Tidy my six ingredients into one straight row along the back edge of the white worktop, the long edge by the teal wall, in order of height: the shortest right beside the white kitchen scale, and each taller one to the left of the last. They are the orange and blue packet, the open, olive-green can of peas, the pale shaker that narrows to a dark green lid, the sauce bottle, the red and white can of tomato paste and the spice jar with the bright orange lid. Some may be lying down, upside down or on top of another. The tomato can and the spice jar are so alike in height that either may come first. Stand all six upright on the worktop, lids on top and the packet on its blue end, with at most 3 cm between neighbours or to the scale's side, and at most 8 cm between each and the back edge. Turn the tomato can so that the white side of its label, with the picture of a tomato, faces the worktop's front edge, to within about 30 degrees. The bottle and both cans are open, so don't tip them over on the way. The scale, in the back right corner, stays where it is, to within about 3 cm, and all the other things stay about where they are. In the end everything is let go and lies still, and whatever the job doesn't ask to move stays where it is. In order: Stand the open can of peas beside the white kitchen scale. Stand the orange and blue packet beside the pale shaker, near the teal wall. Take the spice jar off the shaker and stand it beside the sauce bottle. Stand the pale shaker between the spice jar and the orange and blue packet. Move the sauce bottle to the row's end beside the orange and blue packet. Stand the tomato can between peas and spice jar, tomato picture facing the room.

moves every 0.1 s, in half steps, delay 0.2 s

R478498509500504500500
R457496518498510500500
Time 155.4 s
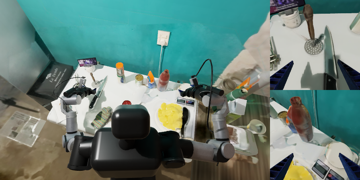C560 R592737393467560573591500541103e613708283 L407768414518560578597502476104e401749301

R415492530498514496500
R390490541496518496500
R370488544496516496496
R380490541496518496500
R421492523498510496500
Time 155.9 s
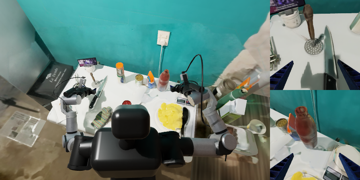C560 R571735403481562576597502523102e612702295 L407768414518560578597502476104e401749301

R415490528498510496500
R394492541496520498500
R366496548496520500500
R372508550496522498500
R382536545496522498495
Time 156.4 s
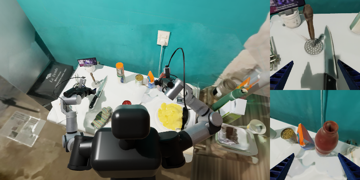C560 R549734411493565576600501508100e601703320 L407768414518560578597502476104e401749301

R390556541494520498495
R398574539492520498495
R402574540496522500500e378512545
R415586534496520498500e391514529
R427592531496516498500
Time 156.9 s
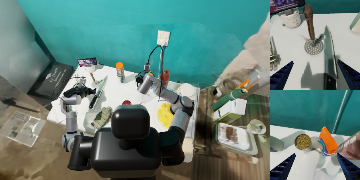C560 R517748423509569572599501486093e567712344 L407768414518560578597502476104e401749301

R451578520496512498500
R471554513498508498500
R488524509
R498508502
hold
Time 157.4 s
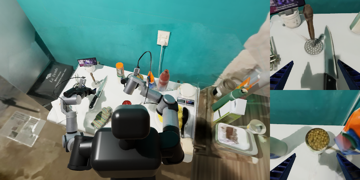C560 R505765428516570569597500477093e548715347 L407768414518560578597502476104e401749301

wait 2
R509516516
R515532527
R522556543
R522568555
R524560549
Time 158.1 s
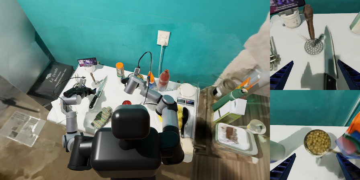C560 R506770434516570570597501478093e546716347 L407768414518560578597502476104e401749301

R518544537
R507522520500500500460
R506508506500500500460
R502500500500500500460
R502502500500500500460
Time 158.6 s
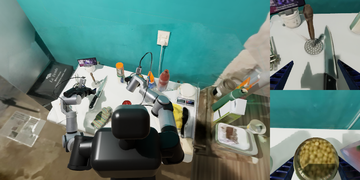C560 R509779442516570570597500477073e540717346 L407768414518560578597502476104e401749301

R502484500498500500460
R502464500498500500460
R498450502
R494450502
R496470502
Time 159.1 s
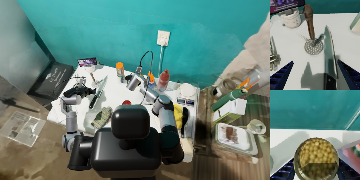C560 R510776441517571569597500477073e541716347 L407768414518560578597502476104e401749301

R498486504
R498496500
R498496502
R498496502
hold
R498496500
R498496500
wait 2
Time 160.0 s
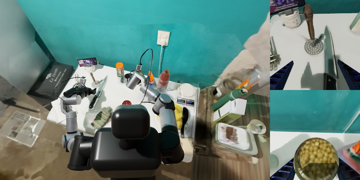C560 R510771441516571569597500477073e543714347 L407768414518560578597502476104e401749301

hold
R499494482502498500490
R500492462502496500490
R503486426500488500490
R504480400500484500490
R523480389500478500490
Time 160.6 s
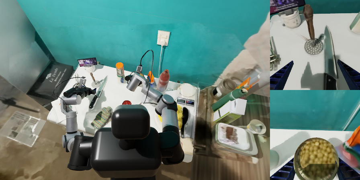C560 R511769433514570570598500480073e553716345 L407768414518560578597502476104e401749301

R539482390500472500490
R572484405500470500490
R582486416500466500490
R603488439502466500490e644470398
R608492455500464502490e633450382
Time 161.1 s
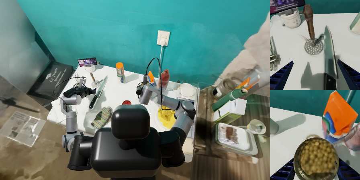C560 R526765408498570571600499503073e583715332 L407768414518560578597502476104e401749301

R619492465500468502490
R621492467502468500490
R623496479502468500490
R618500493500472500490
R586496506500488498490
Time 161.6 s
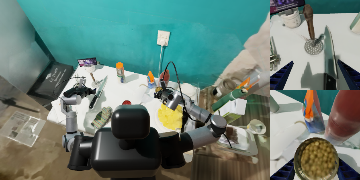C560 R551763398475570567594501534073e609699308 L407768414518560578597502476104e401749301

R569502519500492500490
R553500524502488502490
R576502535502490500490
R561500527502492500490
R554508556500494500490e491570528
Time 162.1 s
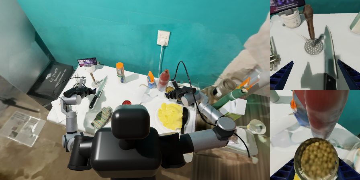C560 R571764401464570561586500551073e611691302 L407768414518560578597502476104e401749301

R546518586500490502490e473602563
R537528608502496504490
R527536613502500502490
R509544576
R508542544
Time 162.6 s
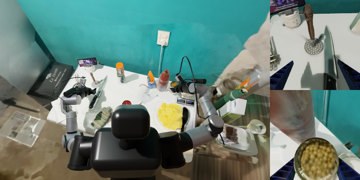C560 R581771420459571558581500558073e605706314 L407768414518560578597502476104e401749301

R507536516
R502526506
R502512504502500500528
R500506502502500502528
R500500502500502502524
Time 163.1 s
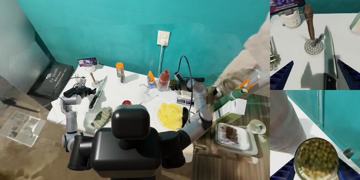C560 R582779426460570558582499557076e597713323 L407768414518560578597502476104e401749301

R500506498498502500506
R500504500
hold
hold
R500504498
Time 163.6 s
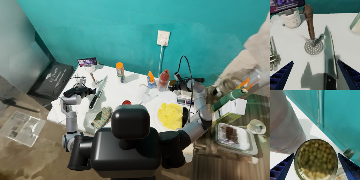C560 R582778426460570559582500557100e598712322 L407768414518560578597502476104e401749301

R500504498
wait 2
R511484483
R523464467
R524440447502502500500
R515430431502504502500
R473442421504512502493
R462474448502510502493
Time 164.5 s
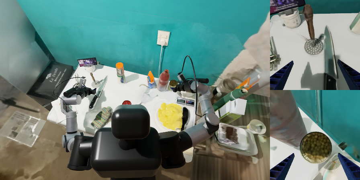C560 R586770418461570560584500555100e605707315 L407768414518560578597502476104e401749301

R433488437502508502500
R462486458502512502500
R450490452502506498493
R452490456502512500493
R440490449502510502500e501458478
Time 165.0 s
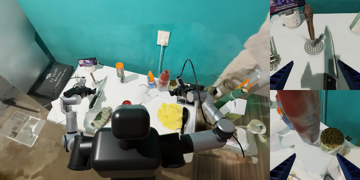C560 R578762405470567568591500541090e613690299 L407768414518560578597502476104e401749301

R444492450502510502500
R459490468504506502500
R437482477504512502493
R417474480506524502493
R387462525510526504489
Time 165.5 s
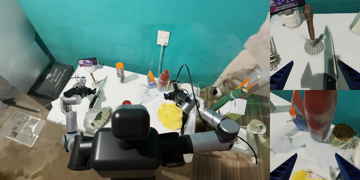C560 R566759395478565573596499529084e611688299 L407768414518560578597502476104e401749301

R387460571510528504492
R384458597510530504489e393644657
R392460599510528502493
R421474576508522502493
R446482552504516500500
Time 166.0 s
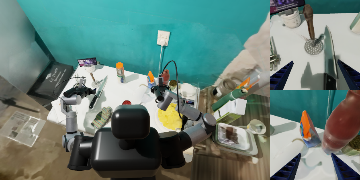C560 R539750411498558581600500503067e598715320 L407768414518560578597502476104e401749301

R477494525500508500500
R492496508
hold
hold
R505514520500502500500
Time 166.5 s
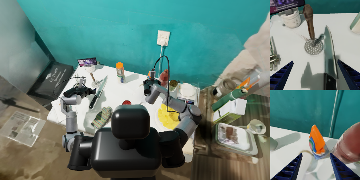C560 R532748418503557582600500496064e584720333 L407768414518560578597502476104e401749301

R506526538500504500500
R507546558500506498500
R507554574500506500500
R511550562498506500500
R510534548500506498500
R503516526500502498460
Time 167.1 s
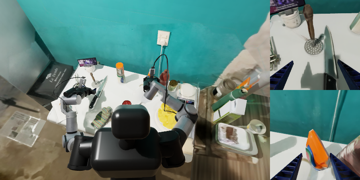C560 R534758432506557582600501492064e579722334 L407768414518560578597502476104e401749301

R500506508500500500460
R498500502500500500460
R500500500500500500469
R500500500500500500481
R498500500500500500490
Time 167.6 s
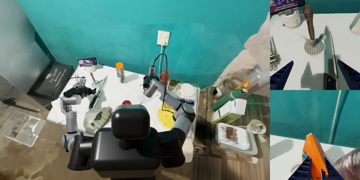C560 R534760435507557582600500491010e577723336 L407768414518560578597502476104e401749301

R498500500500500500492
R500500500500500500493
R500482500500500500494
R498464500
R498448502
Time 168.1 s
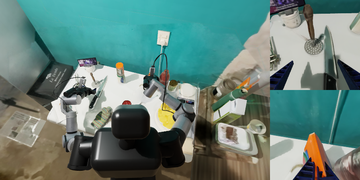C560 R535760435508557582600500491006e577722336 L407768414518560578597502476104e401749301

R496446502
R498466502
R496484502
R498494502e494506500
R498494502
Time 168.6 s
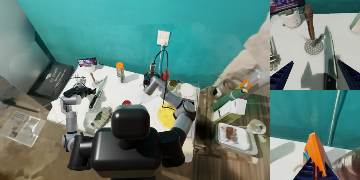C560 R535752435508557582600500491006e577719337 L407768414518560578597502476104e401749301

R496498500
hold
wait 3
R480498509500496500494
R461498516500490500494
R425498531500480500494
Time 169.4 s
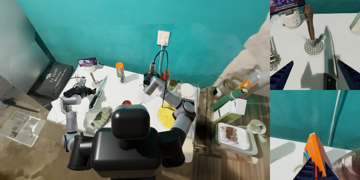C560 R533752435507557582600500492006e575719338 L407768414518560578597502476104e401749301

R404502540500472500494
R388502545500468502494
R390506549500470500494
R396510547500472500494
R404514542500474500494
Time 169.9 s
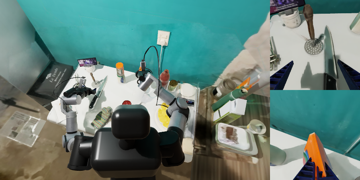C560 R508752445486557581599500517006e564718343 L407768414518560578597502476104e401749301

R441522529500484500494
R469528517500492500494
R492532508
R496526502
R502516502500500500540
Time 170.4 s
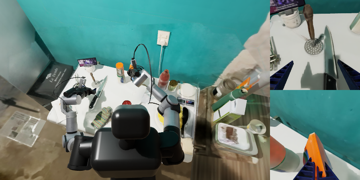C560 R493758451475557578595500531006e552716347 L407768414518560578597502476104e401749301

R502508500500500500540
R500502500500500500540
R500504500500500500520
R500504500500500500507
R500504498
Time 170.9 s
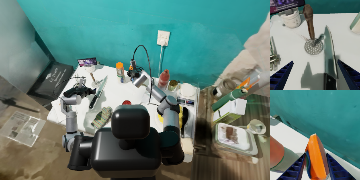C560 R493760451475556579595500531054e551717346 L407768414518560578597502476104e401749301

R502504498
R502504498
R502504500
R504504500
R504504500
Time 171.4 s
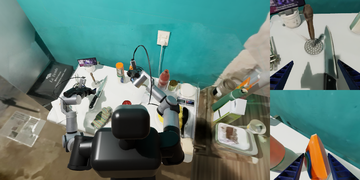C560 R493760451475556579595500531055e552717346 L407768414518560578597502476104e401749301

R502504500
R502504500
R502504500
R502504500
R502504500
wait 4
R505486482
R512474465
R514452443
R509438430500496500500
R471424439502486500519
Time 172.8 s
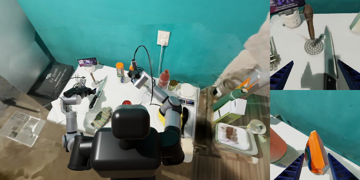C560 R496756444475557578595500530055e556716346 L407768414518560578597502476104e401749301

R442422457502480500519
R419416470502474502529
R411416478500472502520
R431436487500480500519
R456456494502488500510
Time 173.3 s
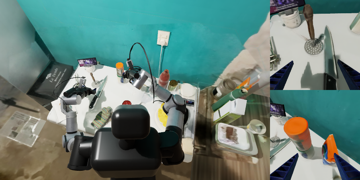C560 R481736433460557572588500548091e559711347 L407768414518560578597502476104e401749301

R482482497500494500505e484498503
R494494498
R504502502
R504502502
hold
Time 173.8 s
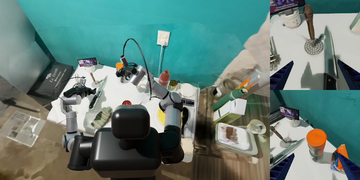C560 R475731432456556570585500553100e553708349 L407768414518560578597502476104e401749301

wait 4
R493514514
R483526529
R470542547
R463552560
R470548551
R480536541
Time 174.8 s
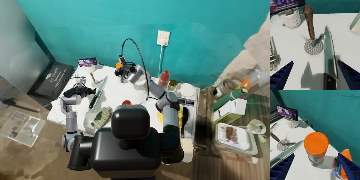C560 R469739441456556570585500553100e547708349 L407768414518560578597502476104e401749301

R489516523500502500460
R498504506500502500460
R498496500500500500460
R498498500500500500460
R498498500500500500460
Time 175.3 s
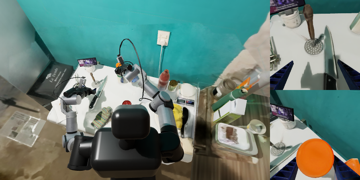C560 R467743446457557570585500552061e538707349 L407768414518560578597502476104e401749301

R498498500500500500460
R498480500502500500460
R498462498
R496448500
R494446500
